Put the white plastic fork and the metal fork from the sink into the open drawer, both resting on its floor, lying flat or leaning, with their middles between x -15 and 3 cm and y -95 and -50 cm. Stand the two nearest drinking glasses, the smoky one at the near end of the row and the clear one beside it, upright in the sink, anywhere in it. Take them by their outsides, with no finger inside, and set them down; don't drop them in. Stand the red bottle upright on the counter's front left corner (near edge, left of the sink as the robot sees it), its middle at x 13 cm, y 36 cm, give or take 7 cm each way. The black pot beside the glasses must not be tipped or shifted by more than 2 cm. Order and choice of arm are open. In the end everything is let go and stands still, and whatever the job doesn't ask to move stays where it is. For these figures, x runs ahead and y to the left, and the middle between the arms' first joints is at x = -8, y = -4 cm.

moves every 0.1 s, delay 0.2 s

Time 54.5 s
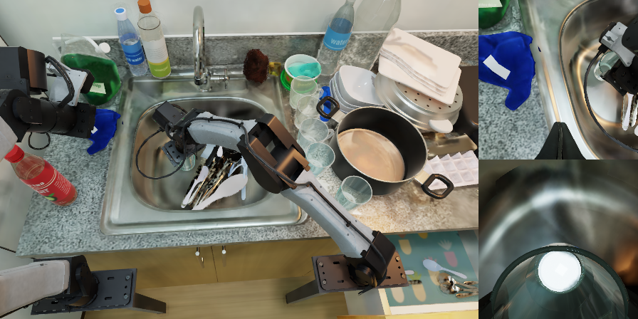C561 R462707369478594527577500564070 L423637350511583555598499482000

R501503502
R501503501
R502503500
R502503500
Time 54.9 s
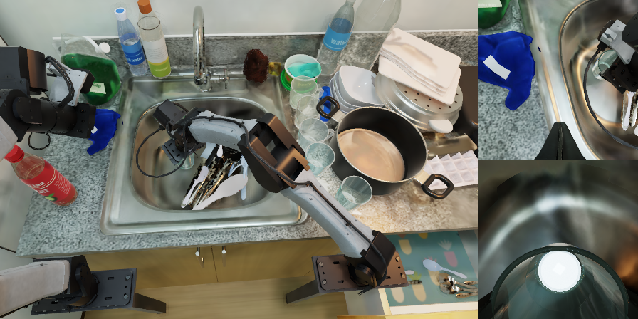C561 R461707370476593527576501565070 L423637350511583555598499482000

R502503500
R502503500
R502503499
R502503499
R502503500
R502502500
R502502499500500499527
R502502499500500499527
R502501500500500499518
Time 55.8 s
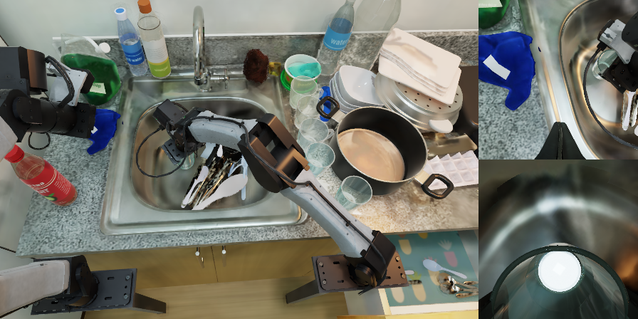C561 R461707371476593527576501565074 L423637350511583555598499482000

R499494501
R498490501
R497490501
R496483502
